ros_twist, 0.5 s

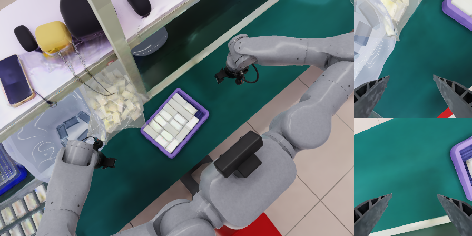R 287 -322 133, 0 0 -100, 32 95 0, 82. L 348 333 132, 0 0 -100, -77 -63 0, 82. Camera 120 124 1089, 18 -15 -97, -64 -77 0

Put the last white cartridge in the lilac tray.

finished: true
